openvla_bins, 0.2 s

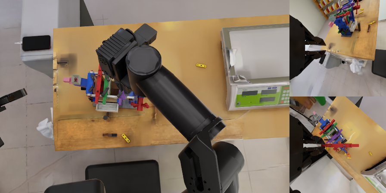R -63 -26 822, 0 38 93, 75 61 -25, 10. L -451 -12 917, 28 -32 90, -90 25 36, 20. Camera 1113, 0 -21 -98

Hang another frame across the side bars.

115 134 126 123 117 102 0 128 128 128 128 128 128 52
